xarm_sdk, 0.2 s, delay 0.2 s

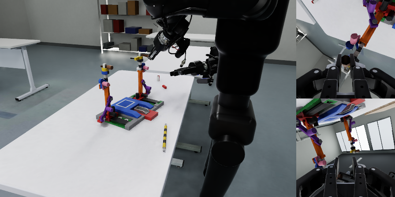R 288 -91 158, 63 77 -7, -72 63 29, 30. L 391 -38 248, 59 -52 -61, 20 83 -52, 17. Camera 28 912 470, 34 -85 -40, -93 -37 0
right.set_servo_cartesian([288.4, -91.2, 157.6, 104.3, 72.5, 154.2])
right.set_gripper_position(292)
left.set_servo_cartesian([390.5, -38.4, 248.2, -139.8, 36.6, -166.9])
left.set_gripper_position(163)

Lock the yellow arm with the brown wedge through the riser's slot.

right.set_servo_cartesian([288.4, -91.2, 157.5, 104.4, 72.5, 154.3])
right.set_gripper_position(300)
left.set_servo_cartesian([395.0, -40.1, 248.2, -139.7, 36.6, -166.9])
left.set_gripper_position(0)
